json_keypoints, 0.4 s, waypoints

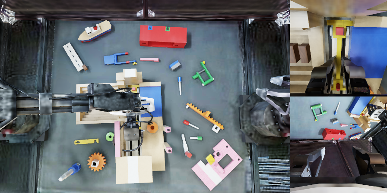R 75 -303 300, 43 57 -70, -46 81 38, 61. L 43 43 29, -1 -1 -100, 7 -100 1, 9. Camera 0 1 699, 12 0 -99, 1 -100 0
{"right": {"points": [23.1, -371.1, 384.3, 93.5, -335.4, 285.2, 56.4, -269.9, 315.7]}, "left": {"points": [44.4, 44.3, 148.6, 44.0, 28.1, 28.8, 41.8, 57.4, 28.4]}}

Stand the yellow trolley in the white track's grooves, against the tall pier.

{"right": {"points": [23.2, -369.3, 386.3, 94.1, -333.8, 287.6, 57.0, -268.3, 317.8]}, "left": {"points": [43.2, 46.5, 142.6, 42.3, 37.7, 22.5, 40.8, 57.7, 22.7]}}
